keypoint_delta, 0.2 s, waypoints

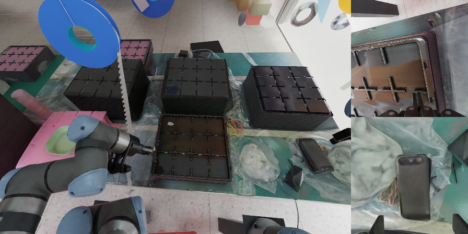R 645 582 234, 0 100 0, -100 0 -7, 87. L -135 602 205, 41 91 9, -89 37 27, 2. Camera 764, -4 84 54, 100 5 0

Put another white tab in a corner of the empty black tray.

R500500500504500500496501499 L543561483526490460516489464
